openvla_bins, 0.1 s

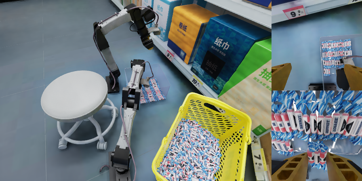R -9 -6 1037, -16 63 76, 22 78 -59, 29. L 93 -316 961, 44 56 70, 14 73 -67, 94. Camera 821, 0 -66 -75

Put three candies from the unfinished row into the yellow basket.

128 128 128 128 128 128 62 128 128 128 128 128 128 255
